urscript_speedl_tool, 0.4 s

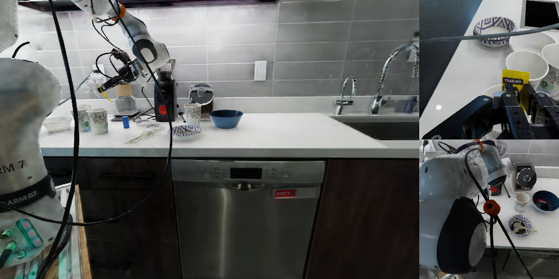R -493 95 951, -87 47 -12, -14 0 99, 15. Camera 301, -1 34 94, 100 2 0

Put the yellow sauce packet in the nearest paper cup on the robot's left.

speedl(in_tool([-0.015, 0.004, 0.101, -0.01, 0.16, 0.00]), a=5)
rq_move(255)
